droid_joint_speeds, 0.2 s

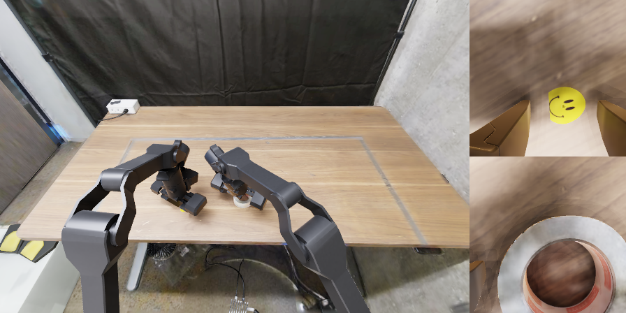R joints 35 143 124 -65 18 64, 442 1 20, 26 -20 -95, -50 -87 4, 86. L joints -6 127 94 -60 1 24, 405 205 13, -3 -1 -100, -50 -86 3, 38. Camera 37 16 641, 69 2 -72, 1 -100 -2

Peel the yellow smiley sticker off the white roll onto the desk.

[0.00, 0.00, -0.02, 0.01, 0.00, 0.00, 0.00, 0.00, 0.02, 0.03, -0.02, 0.01, -0.01, 0.54]
